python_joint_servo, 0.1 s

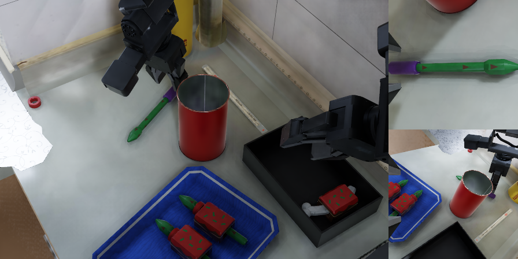R joints -95 -35 88 -78 -77 71 52, 468 -80 241, -26 62 -74, 73 -38 -57, 48. L joints -121 33 -162 -101 -5 0 -31, 468 289 55, 24 11 -97, -44 90 -1, 36. Camera 90 -409 829, 35 55 -76, 85 -53 0
right.servo_j([-1.665, -0.618, 1.530, -1.358, -1.345, 1.242, 0.903])
right.gripper.move(0.048)
left.servo_j([-2.110, 0.581, -2.825, -1.766, -0.081, 0.003, -0.547])
left.gripper.move(0.036)

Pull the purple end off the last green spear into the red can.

left.servo_j([-2.007, 0.575, -2.791, -1.680, -0.107, 0.005, -0.529])
left.gripper.move(0.037)
